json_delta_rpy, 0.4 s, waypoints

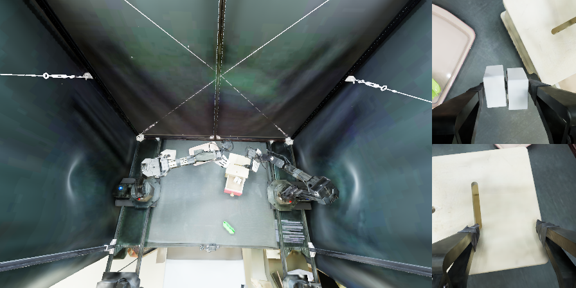R 203 -206 121, 22 66 -72, 95 -31 1, 60. L 184 -37 167, 24 -25 -94, -61 -79 6, 46. Camera -218 15 1241, 44 -2 -90, 2 -100 3

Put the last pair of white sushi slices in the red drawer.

{"right": {"position": {"x": -7.4, "y": -4.1, "z": -12.5}, "rotation": {"roll": -2.0, "pitch": 1.0, "yaw": 1.4}}, "left": {"position": {"x": -109.4, "y": -79.5, "z": -0.6}, "rotation": {"roll": -5.1, "pitch": 8.4, "yaw": 20.6}, "grip": 0.65}}
